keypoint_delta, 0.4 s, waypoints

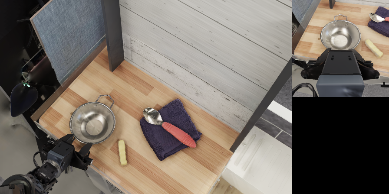R -142 722 238, 33 64 70, 90 0 -43, 37. Camera 762, 0 90 44, 100 0 0

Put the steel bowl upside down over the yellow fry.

R501491500534501484467500516
